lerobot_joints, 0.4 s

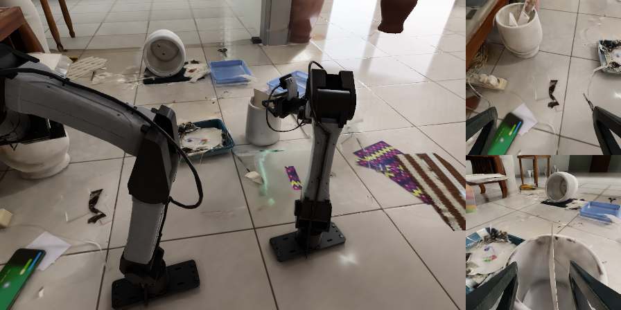R joints -27 106 57 33 -56 -13, 477 -282 180, 85 50 -15, 50 -86 -1, 54. L joints 69 73 98 -86 42 51, 190 377 356, 76 9 -65, 11 -99 -2, 98. Camera -404 137 684, 75 -24 -61, -30 -95 0
{"right_j1.pos": -26.6, "right_j2.pos": 106.5, "right_j3.pos": 57.5, "right_j4.pos": 33.4, "right_j5.pos": -55.8, "right_j6.pos": -12.7, "right_grip.pos": 55, "left_j1.pos": 68.5, "left_j2.pos": 72.8, "left_j3.pos": 98.0, "left_j4.pos": -86.1, "left_j5.pos": 42.0, "left_j6.pos": 51.3, "left_grip.pos": 100}

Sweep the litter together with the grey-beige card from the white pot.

{"right_j1.pos": -26.2, "right_j2.pos": 107.6, "right_j3.pos": 58.8, "right_j4.pos": 33.4, "right_j5.pos": -53.5, "right_j6.pos": -12.0, "right_grip.pos": 55, "left_j1.pos": 68.5, "left_j2.pos": 72.8, "left_j3.pos": 98.0, "left_j4.pos": -86.1, "left_j5.pos": 42.0, "left_j6.pos": 51.3, "left_grip.pos": 100}
